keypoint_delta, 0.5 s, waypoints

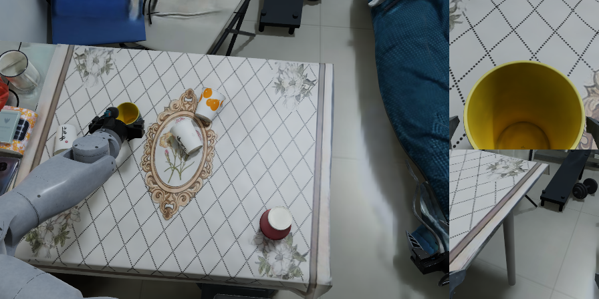R 459 887 129, -23 55 80, 96 -2 28, 81. L -280 1000 454, 6 68 73, 100 0 -9, 82. Camera 1095, 0 94 34, 100 0 0

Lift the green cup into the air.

L501511512506501499497501500
